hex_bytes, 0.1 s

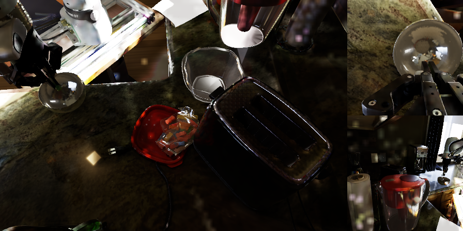R -304 457 327, -3 100 2, 57 0 82, 7. Camera 568, 0 89 46, 100 0 0

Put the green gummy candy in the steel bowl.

7FE80289080A7FD7FEFEF
